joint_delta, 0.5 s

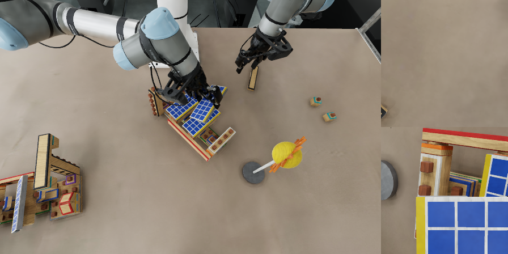R joints 29 -38 82 -60 107 117, 466 121 177, 15 49 -86, -58 -66 -48, 67. L joints -28 -91 -129 -100 -109 -95, 290 294 158, 4 -12 -99, 38 -92 12, 77. Camera 800 5 697, -43 7 -90, 6 100 5

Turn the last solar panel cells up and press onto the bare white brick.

R528813041312523482459 L481485500595489538499
